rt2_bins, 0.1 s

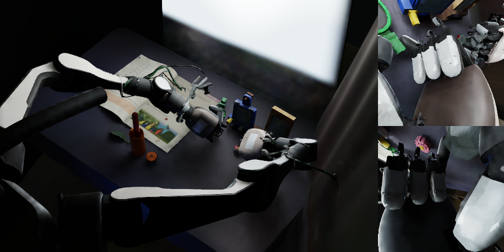R 496 -240 27, -16 -9 -98, -12 -99 11, 44, tips 21 103 76, 23 33 83, 9 71 10, 26 66 -2, 39 65 -17. L 561 -19 35, 44 11 -89, -11 -98 -18, 14, tips 37 -83 74, 36 -39 78, 25 -66 19, 40 -65 2, 52 -63 -12. Camera -208 -462 1119, 51 36 -79, 58 -82 0

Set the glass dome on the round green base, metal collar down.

0 121 125 129 127 129 135 255 128 128 128 128 128 128 128 128 128 128 128 128 128 128 128 119 128 136 130 131 132 255 128 128 128 128 128 128 128 128 128 128 128 128 128 128 128
